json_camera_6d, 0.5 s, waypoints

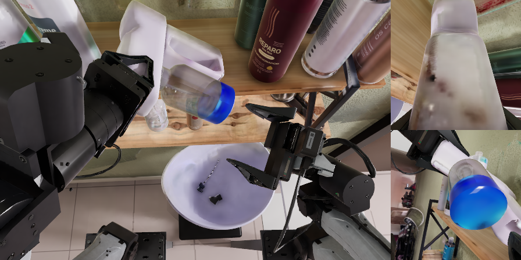R 84 8 469, -88 -37 -29, 34 -93 16, 97. L -84 -73 388, 29 -57 77, 53 -57 -63, 55. Camera 783, 0 -38 -93
{"right": {"position": [0.084, 0.008, 0.469], "rotation": [0.327, -0.041, -0.944, 0.339, -0.928, 0.157], "gripper": 0.097}, "left": {"position": [-0.084, -0.073, 0.388], "rotation": [-0.797, -0.588, -0.135, 0.528, -0.572, -0.627], "gripper": 0.055}}

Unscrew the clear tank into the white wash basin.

{"right": {"position": [0.088, -0.005, 0.462], "rotation": [0.345, -0.021, -0.938, 0.383, -0.910, 0.161], "gripper": 0.098}, "left": {"position": [-0.091, -0.076, 0.386], "rotation": [-0.810, -0.564, -0.162, 0.524, -0.572, -0.631], "gripper": 0.015}}
